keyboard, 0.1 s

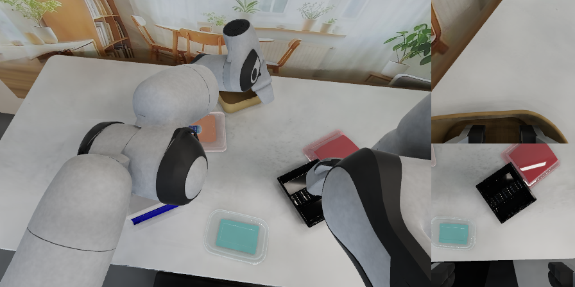R 251 464 152, 0 100 -1, 99 0 -14, 78. L 156 722 632, 35 93 11, 33 -1 -94, 27. Camera 768, 1 87 49, 100 -1 0

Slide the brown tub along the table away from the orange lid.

L> d6 s5 e2 x1
